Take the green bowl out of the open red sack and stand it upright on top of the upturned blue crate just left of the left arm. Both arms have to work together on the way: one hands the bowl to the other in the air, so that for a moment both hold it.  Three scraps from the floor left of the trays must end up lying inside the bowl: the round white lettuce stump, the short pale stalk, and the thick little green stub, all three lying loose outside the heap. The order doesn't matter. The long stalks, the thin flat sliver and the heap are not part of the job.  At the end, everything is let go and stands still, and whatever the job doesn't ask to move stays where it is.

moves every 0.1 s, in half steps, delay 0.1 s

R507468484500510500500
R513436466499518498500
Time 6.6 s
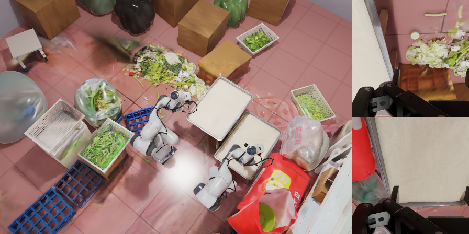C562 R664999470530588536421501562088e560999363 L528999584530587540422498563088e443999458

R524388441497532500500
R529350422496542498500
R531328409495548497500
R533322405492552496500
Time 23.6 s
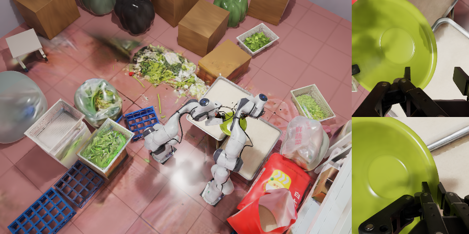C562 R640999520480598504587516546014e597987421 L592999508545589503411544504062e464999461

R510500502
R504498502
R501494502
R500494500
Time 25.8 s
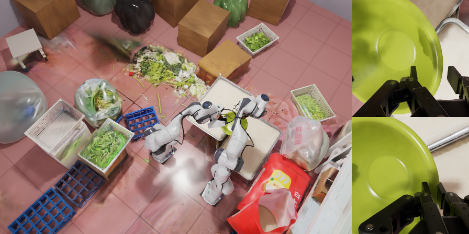C562 R641999520478598504587517547014e599987422 L598999508545589504411545504047e465999461

L508528506
L501512504
L500504503503504497500
L500502503503504497460
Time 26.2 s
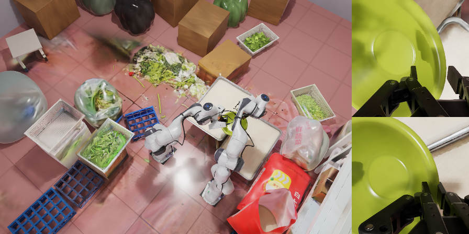C562 R641999520478598504587517547014e599987422 L600999509545589505411545503047e466999460

L500502503503504497460
L498504501503504497460
L497504503503504497470
L498502501503502497485
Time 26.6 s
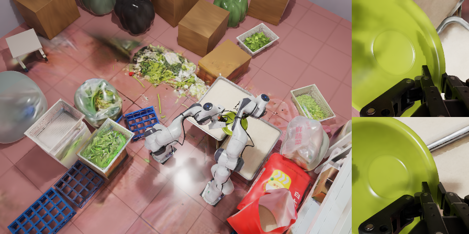C562 R642999520479598504587517546014e599987422 L600999509545589505411545505014e466999460

R496502501 L497500500502502499487
R496500501 L497498500502502499487
L497498500502502499487
hold
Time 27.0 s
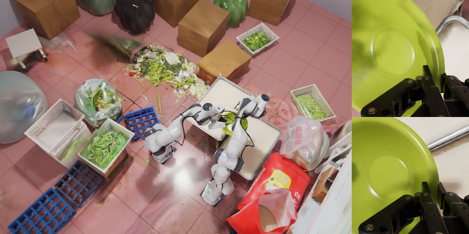C562 R641999520479598504587517546014e599987422 L600999509546589505411546505013e465999460

hold
hold
hold
hold
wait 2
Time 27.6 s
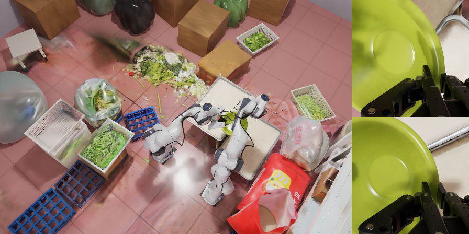C562 R641999520479598504587517546014e599987422 L600999509546589506411546506013e465999459

hold
hold
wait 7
R500502500500500500531
R500500500500500500531
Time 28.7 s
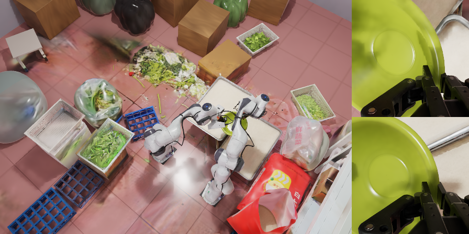C562 R641999520479598504587517546014e599987422 L599999509546589505411546506013e465999460

R500500500500500500531
R503500500500500500521
R516466497502502499509 L501502504
R523434496 L501502504
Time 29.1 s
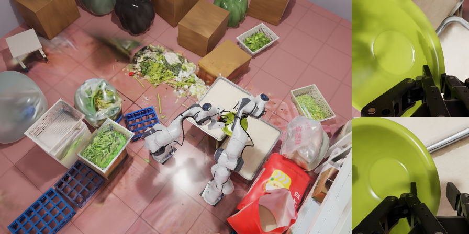C562 R640999520478598503586518547045e599987422 L599999508547588505412546507013e464999460

R550404469502502499512 L488502539500508503490
R573390444500502500512 L475502570498518504490
R598416411500502500532 L455506618498536507490
R613446388500500500520 L442512652496548511490
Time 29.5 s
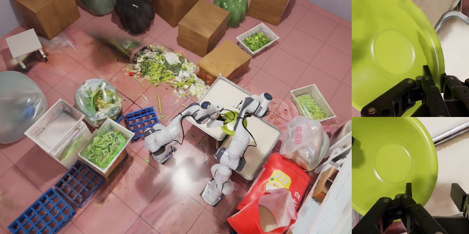C562 R644999514478598503587518546058e603988423 L597999513548588503412547512013e464999461

R605474392502498499530 L440518672496556514490
R589488400500496497518 L442522678496560517490
R553494435500496497511 L443524672497560518490
R523494462501496494500 L443518667497560518490
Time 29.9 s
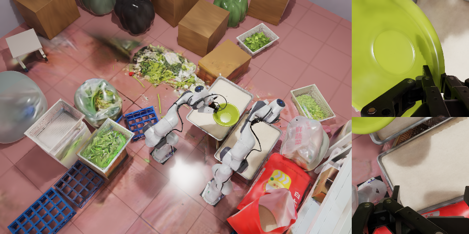C562 R660999500476597504587519545088e608988422 L585999539545589491418545534013e466996472

R506494482501496494500 L435518663500560518490
R500494487501496494500 L427516662500558518490
R498494488501496494500 L416520658501556517490
R500494487501496494500 L408524655500554516490
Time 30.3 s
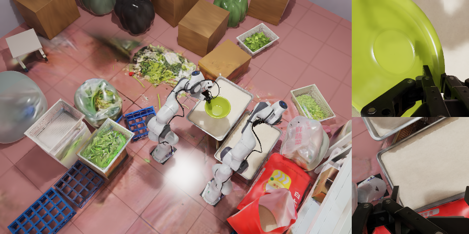C562 R661999498476597504587519545088e608988422 L572999563536591478429542557013e472989488

R500496487501496494500 L397530648500550516490
R501498489 L390534643502548514490
R501502492 L379540637502544514490
R502506496 L371542630502542514490
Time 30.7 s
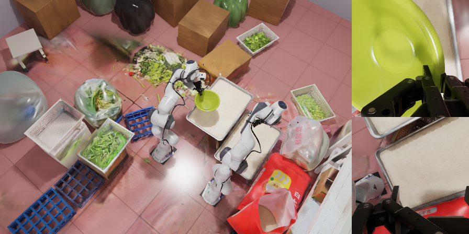C562 R661998496478598505587517547088e607988421 L556999584528592471445540573013e477987502

R502508499 L361546621500540513490
R501508502 L354550616500536513490
R503504503 L348554608499534511490
R503500503 L344556601499532511490
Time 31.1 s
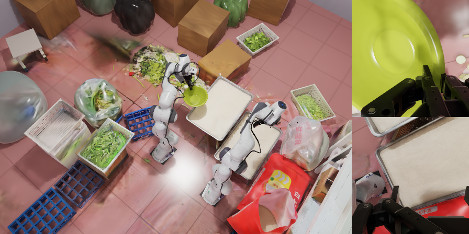C562 R661999496478598504586518547088e606988421 L535999601521592468460538583013e481987512

R503498503 L342556598497530513490
R503498503 L341556596497530513490
L337560589497530513490
L335564583496530511490
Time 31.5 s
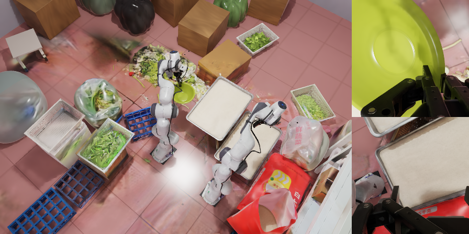C562 R661999496478598504587517547088e606988421 L511999615516593467472536589013e483988520

L332572564496530511490
L329576548496530511490
L330584521496528511490
L333590499496528511490
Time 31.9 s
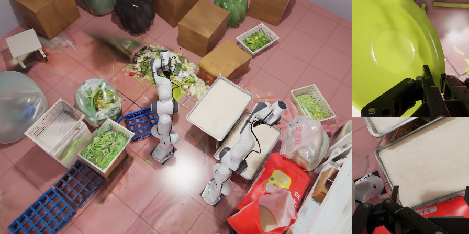C562 R661999496479598504587517547088e606988421 L486999623510593465485536592013e483990528

L342600463498526510490
L350604438496524508490
L362604409498520507490
L374600386498518504490
